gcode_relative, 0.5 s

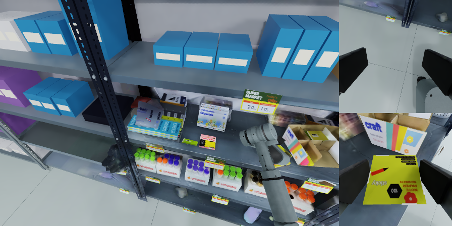R 693 -449 74, 29 -73 -62, -93 -37 1, 77. L 417 406 -278, 43 0 -90, -1 -100 -1, 88. Base. Camera 260 2 679, 74 4 -67, 3 -100 -2

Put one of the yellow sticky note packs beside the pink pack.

T1 G91 G1 X2.6 Y0.9 Z3.6 A0.1 B-0.1 C0.4 S72.0
